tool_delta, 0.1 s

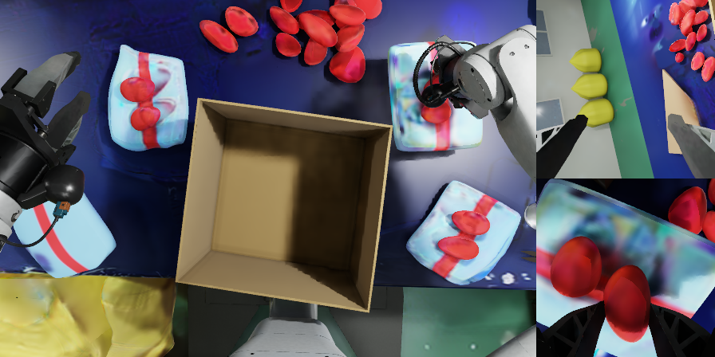R 261 930 157, -4 100 9, -50 -10 86, 36. L -257 563 104, 33 51 79, -24 86 -45, 82. Camera 1098, -6 100 -2, 100 6 0

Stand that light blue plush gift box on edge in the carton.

R499510431485500484464 L523493508488505522501
